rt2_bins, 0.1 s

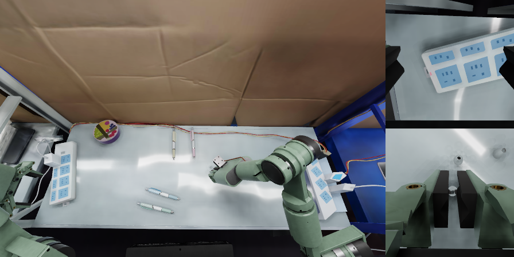R 478 -145 29, 22 19 -96, 62 -78 -1, 7. L 414 452 87, 1 0 -100, 100 1 1, 75. Camera 332 -40 654, 47 -3 -88, -2 -100 2

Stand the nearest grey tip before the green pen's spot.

0 128 133 134 127 129 134 255 128 128 128 128 128 128 0
